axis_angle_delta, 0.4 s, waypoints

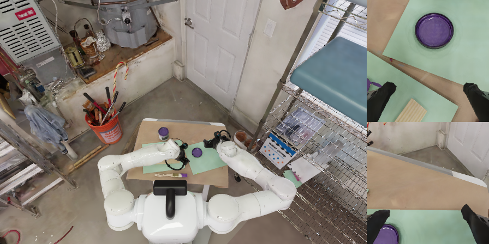R 515 -212 147, 71 26 -66, 34 -94 0, 84. L 409 -38 74, 27 -31 -91, -77 -64 -1, 84. Camera -190 -49 1349, 56 1 -83, 4 -100 1

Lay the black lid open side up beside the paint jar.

right position: -0.6 -4.4 0.8; rotation: -0.20 -0.16 -0.97 0.3; gripper: 8.5
left position: 2.5 -3.9 -0.1; rotation: 0.15 0.19 0.97 9.4; gripper: 8.5
